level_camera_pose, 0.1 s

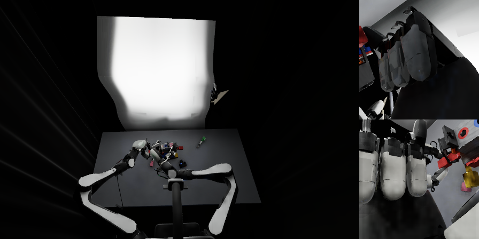R -74 971 542, 27 51 82, 93 10 -36, 90, tips 24 136 75, 29 17 84, 25 75 10, 40 75 -2, 55 74 -17. L -189 1092 548, 88 46 10, -11 0 99, 23, tips 35 -97 69, 35 -48 71, 16 -73 11, 30 -72 -4, 44 -72 -18. Camera 1192, 2 79 62, 100 -3 0
R482743385527551582593510464090t500500500i500500500m500500500r500500500l500500500 L453773387588546510489500599023t500500500i500500500m500500500r500500500l500500500

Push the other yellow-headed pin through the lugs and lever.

R482740385525552582594508466051t503486502i502512499 L453773387588546510489500599000
